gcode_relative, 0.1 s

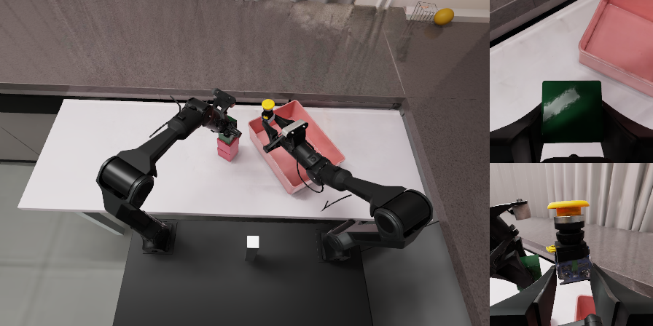R 317 -59 261, 77 63 -2, 63 -77 -1, 36. L 335 82 193, 39 -25 -88, -54 -84 0, 49. Camera -178 21 933, 46 -1 -89, 3 -100 2

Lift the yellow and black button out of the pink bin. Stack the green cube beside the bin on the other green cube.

T1 G91 G1 X0.0 Y0.0 Z0.0 A0.0 B0.0 C0.0 S0.0
T2 G91 G1 X0.0 Y0.0 Z0.0 A0.0 B-0.2 C0.0 S72.7
